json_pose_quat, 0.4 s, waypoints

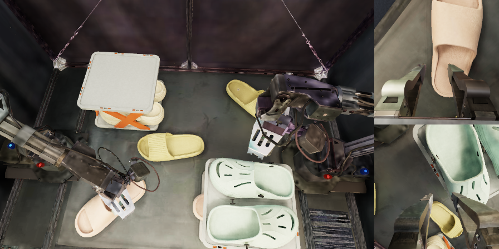R -26 -210 278, -20 -12 -97, -86 49 12, 30. L -168 201 104, -16 9 -98, 71 70 -5, 34. Camera -218 -23 850, 40 2 -91, 4 -100 0
{"right": {"position": [-0.026, -0.210, 0.278], "rotation": [0.119, 0.505, -0.855, 0.000], "gripper": 0.030}, "left": {"position": [-0.168, 0.201, 0.104], "rotation": [0.089, -0.387, -0.918, -0.011], "gripper": 0.034}}

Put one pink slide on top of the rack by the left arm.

{"right": {"position": [-0.065, -0.254, 0.260], "rotation": [0.094, 0.650, -0.749, 0.085], "gripper": 0.031}, "left": {"position": [-0.168, 0.202, 0.104], "rotation": [0.089, -0.381, -0.920, -0.012]}}
